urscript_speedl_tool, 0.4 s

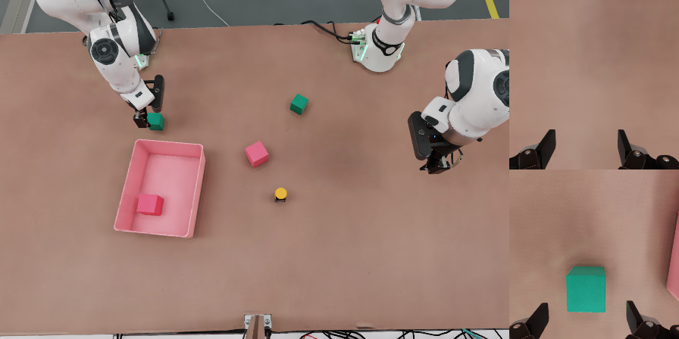R -406 973 557, -2 100 2, 0 2 -100, 85. L 472 842 333, 0 100 0, -3 0 100, 70. Camera 1054, -2 94 33, 100 2 0

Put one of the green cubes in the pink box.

speedl(in_tool([0.001, 0.000, 0.000, 0.00, 0.01, 0.00]), a=5) # right
rq_move(9) # right
speedl(in_tool([0.000, 0.000, 0.000, 0.00, 0.00, 0.00]), a=5) # left
rq_move(54) # left
